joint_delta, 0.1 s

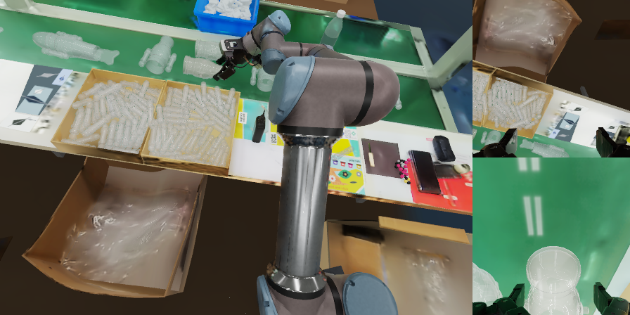R joints 79 -38 68 -126 -51 -80, 840 -163 38, 21 61 -77, -95 32 0, 80. L joints 72 -126 112 -103 -81 -16, 377 370 423, 49 1 -87, -2 100 0, 88. Camera 75 2 757, 45 -19 -87, -21 -97 11

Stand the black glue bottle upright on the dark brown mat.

R502490492520492509507
